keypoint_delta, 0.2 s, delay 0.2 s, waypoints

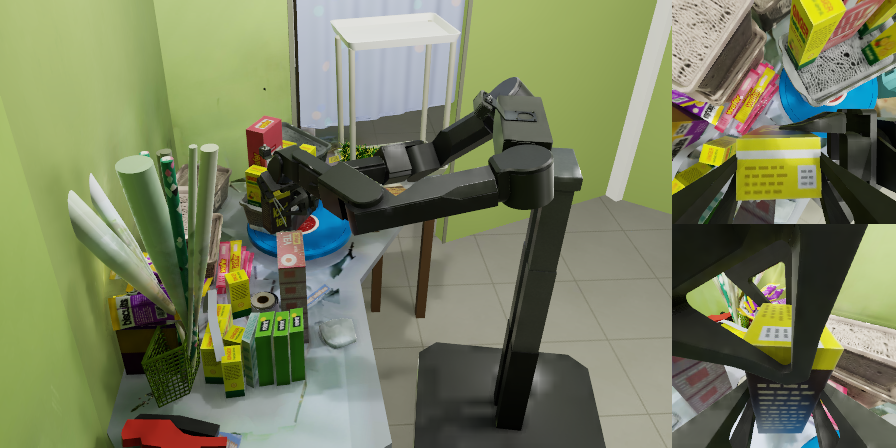R -161 1038 1599, -79 14 -59, -60 -7 79, 47. L -170 992 1592, -27 89 37, 80 -1 60, 65. Camera 1254, 0 56 83, 100 0 0

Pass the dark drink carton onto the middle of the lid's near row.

R500501500495498506505499493 L501500500508501507488500492
